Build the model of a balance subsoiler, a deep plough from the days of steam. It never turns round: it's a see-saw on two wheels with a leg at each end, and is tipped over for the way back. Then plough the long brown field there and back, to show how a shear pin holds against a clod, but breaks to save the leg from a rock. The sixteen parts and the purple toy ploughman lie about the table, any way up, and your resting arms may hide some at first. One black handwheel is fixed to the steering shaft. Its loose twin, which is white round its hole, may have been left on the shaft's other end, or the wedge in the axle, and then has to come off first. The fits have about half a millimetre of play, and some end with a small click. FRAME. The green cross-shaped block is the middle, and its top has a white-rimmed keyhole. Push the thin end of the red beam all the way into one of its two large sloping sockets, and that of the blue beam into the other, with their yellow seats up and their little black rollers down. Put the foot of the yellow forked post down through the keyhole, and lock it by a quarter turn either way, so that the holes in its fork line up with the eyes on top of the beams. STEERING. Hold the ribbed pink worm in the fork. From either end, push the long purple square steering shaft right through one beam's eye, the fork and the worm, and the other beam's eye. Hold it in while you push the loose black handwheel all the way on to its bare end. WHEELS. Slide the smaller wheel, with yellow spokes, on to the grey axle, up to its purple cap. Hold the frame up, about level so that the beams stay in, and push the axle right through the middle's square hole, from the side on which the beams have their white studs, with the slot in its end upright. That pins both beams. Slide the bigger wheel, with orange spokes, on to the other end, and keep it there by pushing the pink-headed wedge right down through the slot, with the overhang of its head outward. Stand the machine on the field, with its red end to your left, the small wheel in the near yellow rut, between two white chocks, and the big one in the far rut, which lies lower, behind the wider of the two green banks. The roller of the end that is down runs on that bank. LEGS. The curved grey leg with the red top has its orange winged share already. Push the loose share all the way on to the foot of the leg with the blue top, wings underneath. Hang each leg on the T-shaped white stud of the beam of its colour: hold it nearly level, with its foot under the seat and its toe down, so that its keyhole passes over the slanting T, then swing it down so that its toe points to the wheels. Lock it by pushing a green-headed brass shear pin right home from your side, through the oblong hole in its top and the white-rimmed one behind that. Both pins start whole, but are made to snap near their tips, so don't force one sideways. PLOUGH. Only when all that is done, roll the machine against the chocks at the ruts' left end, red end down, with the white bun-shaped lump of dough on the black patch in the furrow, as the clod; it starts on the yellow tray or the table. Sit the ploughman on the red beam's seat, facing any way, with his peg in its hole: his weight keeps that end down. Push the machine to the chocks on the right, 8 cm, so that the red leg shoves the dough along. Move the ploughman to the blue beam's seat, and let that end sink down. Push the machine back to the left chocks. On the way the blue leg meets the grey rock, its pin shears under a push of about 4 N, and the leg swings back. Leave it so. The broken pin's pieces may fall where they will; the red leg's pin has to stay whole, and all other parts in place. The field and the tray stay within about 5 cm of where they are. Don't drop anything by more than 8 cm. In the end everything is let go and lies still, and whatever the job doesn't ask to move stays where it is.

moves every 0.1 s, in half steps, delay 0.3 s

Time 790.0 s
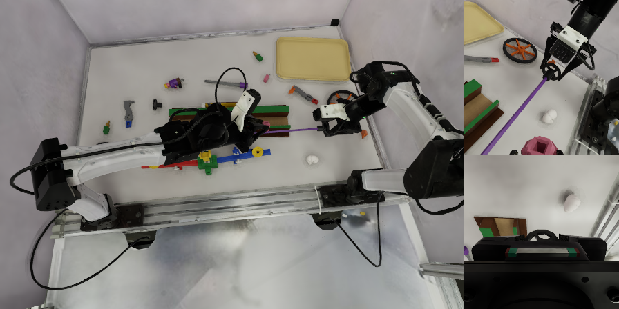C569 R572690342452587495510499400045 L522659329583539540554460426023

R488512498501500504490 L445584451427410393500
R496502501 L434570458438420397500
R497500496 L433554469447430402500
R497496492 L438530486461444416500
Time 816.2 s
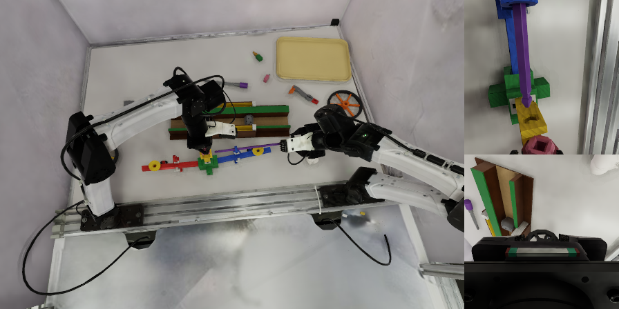C569 R546695336446579528515542410045 L477688324512596475508474404023

L483552496499498522500
L484556498499498522500
L484558498499498522500
L500500500500500500500
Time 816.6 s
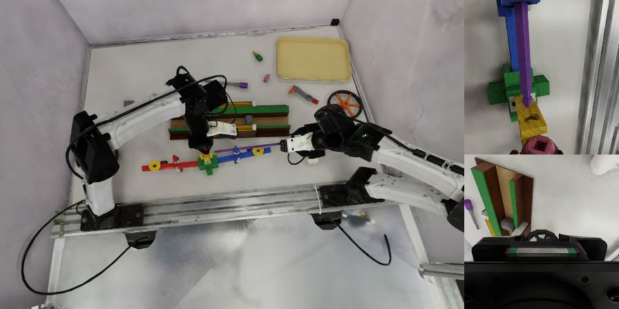C569 R546695336446579528515542410045 L477688324510596475509474404023

hold
L500500500
hold
L498494500503500490500
L496488503505502477500
L496488503506502467500
L496486503507500463500
L500488502507500463500
L506486501507498463500
R504504499 L510488503506500471500
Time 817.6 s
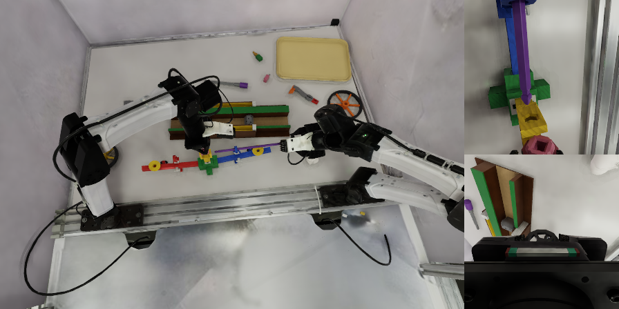C569 R546695336446579528515542410045 L476689324518595476506474404023

R504504499 L510488503504500481500
R504504499 L508488503503502490500
L504486499
L502486500
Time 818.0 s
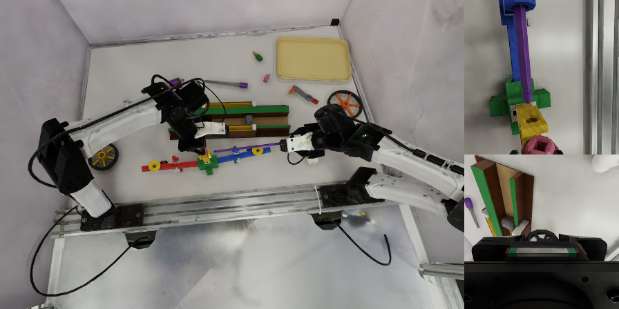C569 R546695336445579527515542410045 L476689324533592478504476403023

L502486498
L502486498
L502486498
L502486498
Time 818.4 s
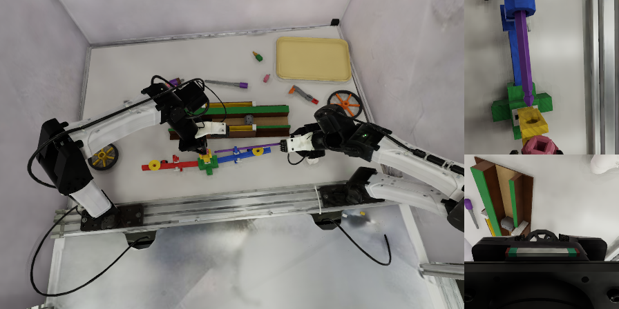C569 R546695336446579528515542410045 L476689324534592479503476403023

L502488498
L502492498
hold
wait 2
L498502500498496502500
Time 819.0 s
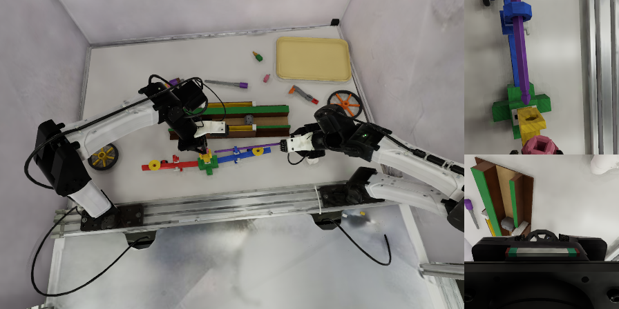C569 R546695336446579528515542410045 L476687324536591479502477403023

L494502501498494500500
L494502499
L496502499
L498502498
L498504498
L498504500
L500504500
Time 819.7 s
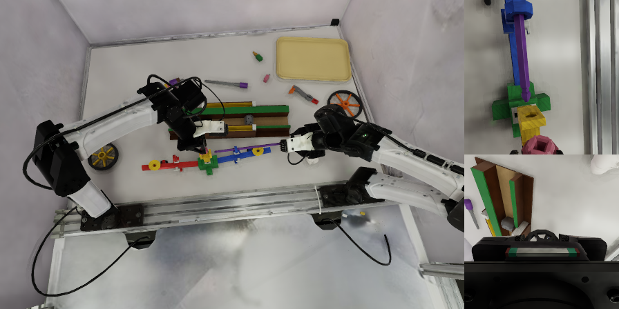C569 R546695336446579528515542410045 L476687324536591479503476403023

hold
hold
hold
hold
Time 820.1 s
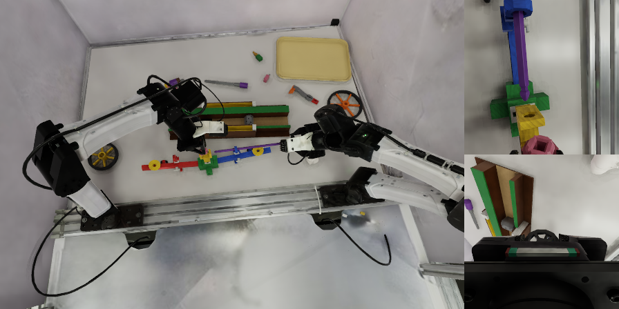C569 R546695336446579528515542410045 L475687324536591479504476403023

hold
L502510498500502502500
L501516496499502504500
L503520496
L503520496
L504522497
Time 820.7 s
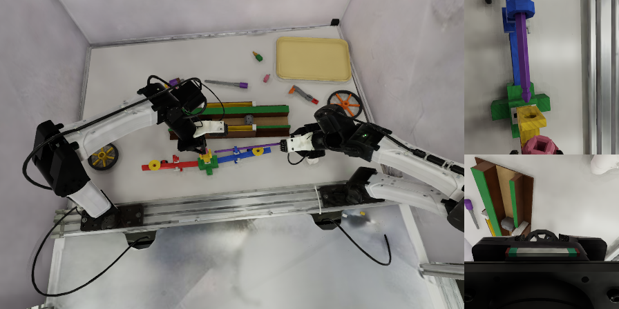C569 R546695336446579528515542410045 L476688324536591479505476403023

L502522498
L502522498
L502522498
L499522496
